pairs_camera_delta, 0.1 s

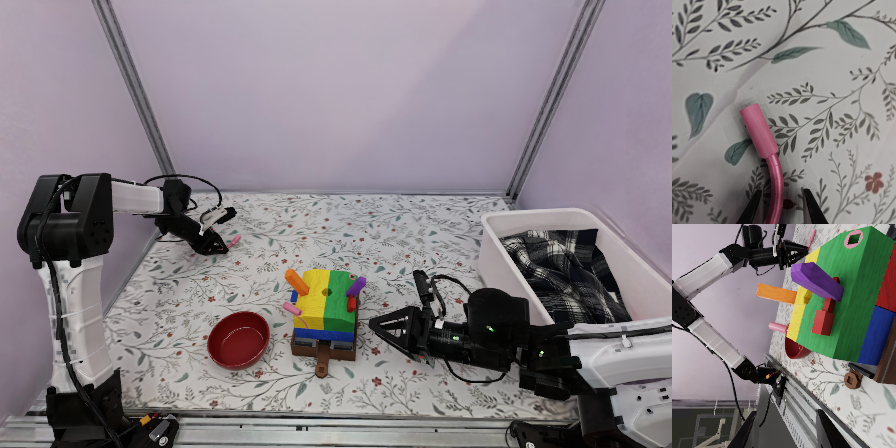R 74 176 539, -89 -3 45, 36 55 75, 39. L -325 68 905, 46 46 76, 65 40 -64, 27. Camera 649, -1 -77 -64

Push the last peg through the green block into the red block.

R: position x=+0 y=+0 z=+0 rotation rx=+0.0 ry=-0.1 rz=+0.0 grip=+1 | L: position x=-2 y=-5 z=+1 rotation rx=+1.0 ry=+3.1 rz=+2.5 grip=-5
